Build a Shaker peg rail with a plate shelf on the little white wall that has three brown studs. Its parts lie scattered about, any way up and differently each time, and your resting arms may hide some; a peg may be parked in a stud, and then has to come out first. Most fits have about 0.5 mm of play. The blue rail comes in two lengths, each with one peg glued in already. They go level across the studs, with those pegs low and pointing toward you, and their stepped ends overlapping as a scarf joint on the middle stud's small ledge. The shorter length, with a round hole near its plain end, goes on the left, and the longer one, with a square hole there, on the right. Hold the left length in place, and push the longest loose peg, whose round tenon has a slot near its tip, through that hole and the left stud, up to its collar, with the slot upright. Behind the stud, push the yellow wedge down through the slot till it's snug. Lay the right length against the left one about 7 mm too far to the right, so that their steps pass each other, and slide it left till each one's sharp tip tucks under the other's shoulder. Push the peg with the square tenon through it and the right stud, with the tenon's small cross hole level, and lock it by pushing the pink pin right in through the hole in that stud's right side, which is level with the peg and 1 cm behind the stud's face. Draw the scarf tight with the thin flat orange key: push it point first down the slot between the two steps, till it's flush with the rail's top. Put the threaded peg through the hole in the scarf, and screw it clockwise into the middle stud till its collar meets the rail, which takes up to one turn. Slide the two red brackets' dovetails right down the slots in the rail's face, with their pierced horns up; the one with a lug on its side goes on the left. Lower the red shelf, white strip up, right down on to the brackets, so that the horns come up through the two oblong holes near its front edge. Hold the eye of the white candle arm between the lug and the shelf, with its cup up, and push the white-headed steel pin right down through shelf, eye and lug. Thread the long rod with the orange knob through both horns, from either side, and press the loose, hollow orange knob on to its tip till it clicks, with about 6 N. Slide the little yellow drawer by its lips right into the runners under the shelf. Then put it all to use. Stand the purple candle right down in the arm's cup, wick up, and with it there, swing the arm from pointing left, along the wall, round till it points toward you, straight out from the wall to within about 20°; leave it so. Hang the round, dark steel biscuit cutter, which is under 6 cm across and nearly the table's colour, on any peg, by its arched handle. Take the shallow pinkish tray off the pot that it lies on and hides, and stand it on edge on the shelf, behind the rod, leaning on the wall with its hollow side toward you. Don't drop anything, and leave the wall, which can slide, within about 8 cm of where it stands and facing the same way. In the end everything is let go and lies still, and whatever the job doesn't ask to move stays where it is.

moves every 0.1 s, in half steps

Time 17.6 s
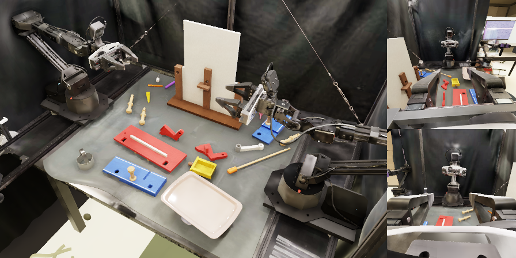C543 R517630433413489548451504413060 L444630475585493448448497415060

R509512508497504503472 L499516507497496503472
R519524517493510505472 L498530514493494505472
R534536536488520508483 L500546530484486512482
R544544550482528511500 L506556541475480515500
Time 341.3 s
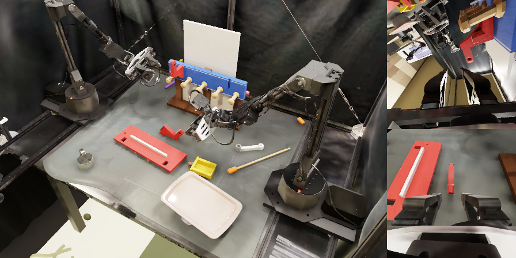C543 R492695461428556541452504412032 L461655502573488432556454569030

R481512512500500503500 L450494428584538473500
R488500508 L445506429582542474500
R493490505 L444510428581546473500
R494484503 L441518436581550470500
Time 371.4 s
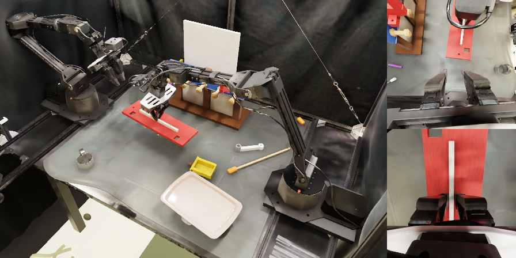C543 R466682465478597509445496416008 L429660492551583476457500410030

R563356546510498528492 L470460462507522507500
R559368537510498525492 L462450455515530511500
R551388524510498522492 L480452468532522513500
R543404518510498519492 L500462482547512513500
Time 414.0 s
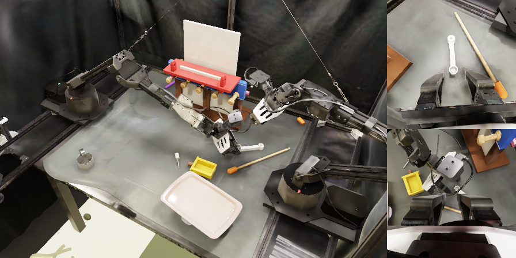C543 R546663437461580545429504430019 L541707451571570510512502401039

L504492501
hold
hold
hold
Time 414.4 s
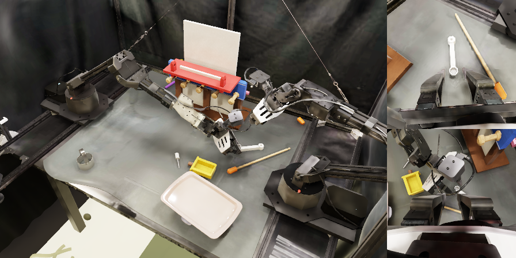C543 R546663437461580545429504430019 L542707451571570510512502401039

L500498500500500500461
L500498500500500500461
L500498500500500500474
L500498500500500500482
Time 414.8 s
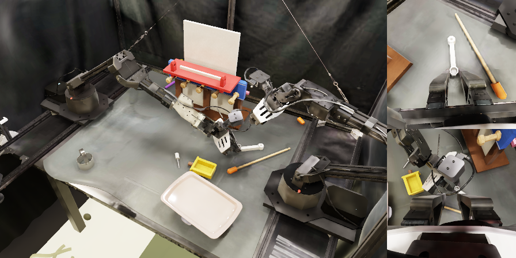C543 R546663437461580545429504430019 L542707451571570510512502401019

L500498500500500500482
L500498500500500500482
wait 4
R500500500500500500514 L500482500
R500500500500500500514 L500468500
R500500500500500500508 L497452497
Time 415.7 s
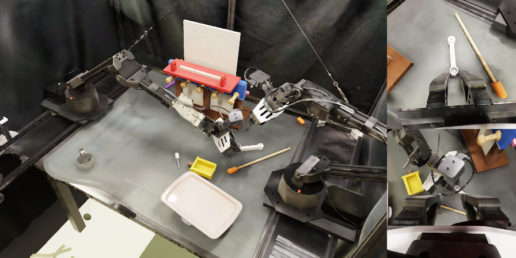C543 R546663437461580545429504430032 L541706452570571510512503401019

L495438493500500500490
L483434492499504501490
L468442490499504504490
L449440491499506510490
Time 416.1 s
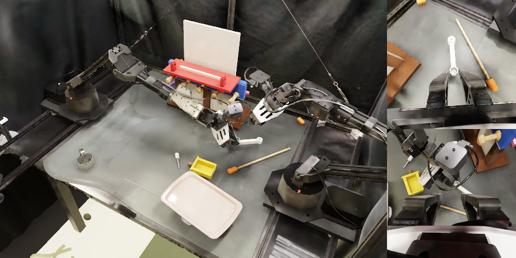C543 R546663437461580545429504430032 L538698452568573510511504401019

L434440489499508513490
L423438490501510514490
L417434493499512513490
L412438502501512514490
